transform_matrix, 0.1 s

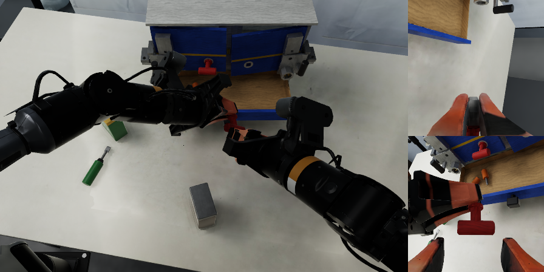R 250 -43 257, 63 53 -57, 20 -82 -54, 53. L 314 -6 238, 40 -75 -53, 16 -51 84, 9. Camera 6 -3 704, 47 6 -88, 14 -99 1
right matrix: 0.751 0.200 0.630 0.250 -0.224 -0.820 0.527 -0.043 0.622 -0.536 -0.571 0.257; gripper: 0.053
left matrix: 0.901 0.158 0.403 0.314 0.424 -0.515 -0.745 -0.006 0.090 0.843 -0.531 0.238; gripper: 0.009

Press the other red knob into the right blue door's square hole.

right matrix: 0.747 0.208 0.631 0.264 -0.220 -0.819 0.530 -0.034 0.627 -0.535 -0.566 0.248
left matrix: 0.901 0.159 0.403 0.314 0.424 -0.514 -0.745 -0.006 0.089 0.843 -0.531 0.238; gripper: 0.000
